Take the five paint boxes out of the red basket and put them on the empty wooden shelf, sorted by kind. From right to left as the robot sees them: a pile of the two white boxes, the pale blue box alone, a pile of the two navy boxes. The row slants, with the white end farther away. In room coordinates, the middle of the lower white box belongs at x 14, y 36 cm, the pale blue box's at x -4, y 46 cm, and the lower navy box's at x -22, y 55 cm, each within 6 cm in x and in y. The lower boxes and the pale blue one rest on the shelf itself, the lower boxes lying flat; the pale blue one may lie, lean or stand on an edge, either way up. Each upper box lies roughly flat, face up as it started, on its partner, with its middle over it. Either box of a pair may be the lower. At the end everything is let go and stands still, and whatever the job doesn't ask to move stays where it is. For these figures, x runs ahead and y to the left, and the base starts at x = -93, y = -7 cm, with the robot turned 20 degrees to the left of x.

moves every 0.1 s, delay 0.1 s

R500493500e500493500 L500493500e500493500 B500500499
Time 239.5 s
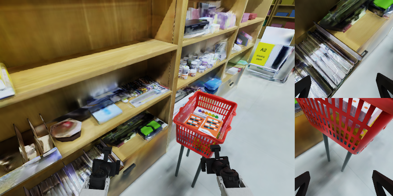C535 R584684367505560580599490501089e576654215 L445688364494563578599511498089e451654213 E500536

R497485502e499486501 L501487500e501486501
R497479502e499480502 L501481501e501480501
R498477501e499478501 L501479500e501478501
R499478500e500478500 L501479500e500478500
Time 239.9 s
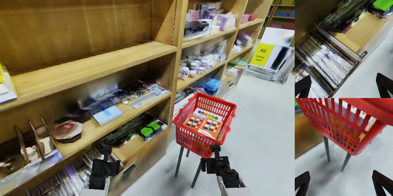C536 R584687366505560580599490501089e576658214 L445690363495563578599511498089e450658212 E500536

R500477501e500478501 L501479500e500478500
R499477501e500478501 L501478501e501478501
R499478501e500477500 L501478500e501477501
R499478500e500477500 L501479500e501477500
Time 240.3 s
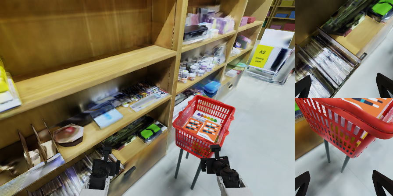C535 R587685370506560580600490500089e577656218 L448689368495563578599511497089e452656217 E500536

R500477500e499478500 L501479500e500478500
R500477500e499478500 L501478501e501478501
R499478500e500478500 L501478501e501478501
R499478500e500477500 L502479500e501478500
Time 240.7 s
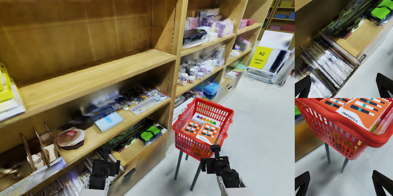C535 R588686365505560580599490502089e580657213 L448689361494563578599511498089e455657210 E500536

R499477501e500478501 L501479500e500478500
R499477501e500478501 L501479500e500478500
R500478501e500478500 L501478500e501478500
R500478500e499477500 L501479500e501477500
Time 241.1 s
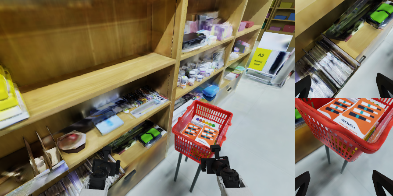C535 R585684362506560580600490500089e576655210 L446687360495563578599511497089e451655209 E500536

R499480500e499480500 L501481500e501480501
R499487500e500487500 L501488500e500487501
R499494501e500493500 L501495500e501493501
R499498500e500496500 L500498501e501496501
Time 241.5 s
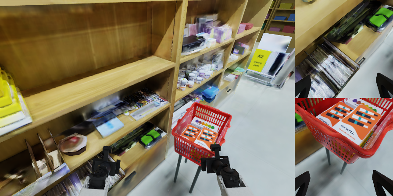C535 R588686369506560580600490500089e579658217 L449688368495562578599511497089e454658216 E500536

Re500498500 Le501498501
Re500499500 Le501499501
hold
hold
